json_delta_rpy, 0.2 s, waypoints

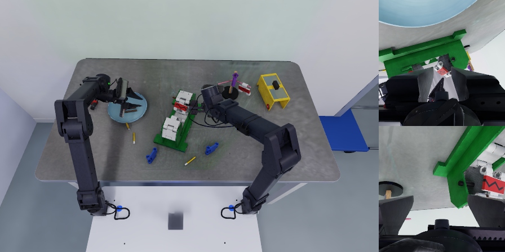R 410 -131 147, 64 13 -76, -7 99 11, 83. L 456 174 121, 10 -87 -48, 92 -10 37, 27. Camera -166 -34 928, 52 -2 -85, -1 -100 2

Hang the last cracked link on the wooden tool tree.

{"right": {"position": {"x": -10.3, "y": 21.9, "z": 5.7}, "rotation": {"roll": -1.2, "pitch": 3.8, "yaw": -7.1}, "grip": 0.95}, "left": {"position": {"x": -7.6, "y": -26.3, "z": 13.0}, "rotation": {"roll": -3.6, "pitch": -6.8, "yaw": -4.8}, "grip": 0.32}}
